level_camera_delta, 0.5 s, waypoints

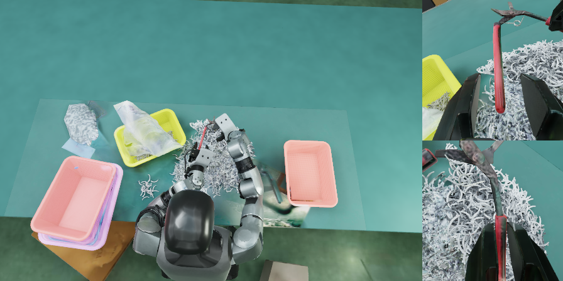R 66 1000 429, -27 80 54, 83 -9 55, 10. L -25 990 366, 12 31 94, 91 34 -23, 37. Camera 1113, 1 93 37, 100 -1 0

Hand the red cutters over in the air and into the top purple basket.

R501499500500500500490 L508500522501501501463
